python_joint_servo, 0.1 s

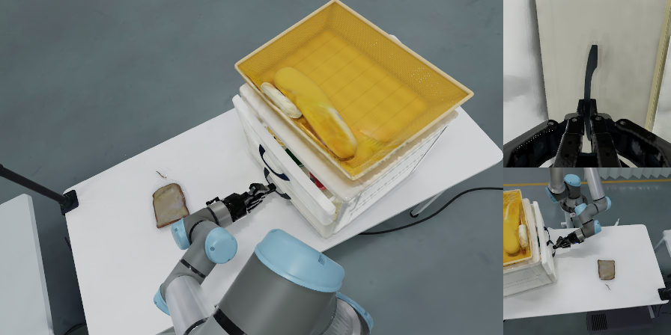R joints 148 -106 -129 -71 30 40, 489 108 103, 58 -71 -40, 26 -31 91, 8. Camera 151 -1 1053, 39 16 -91, 7 -99 -15
arm.servo_j([2.588, -1.851, -2.249, -1.232, 0.522, 0.691])
arm.gripper.move(0.008)

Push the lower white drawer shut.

arm.servo_j([2.587, -1.851, -2.249, -1.232, 0.522, 0.690])
arm.gripper.move(0.000)
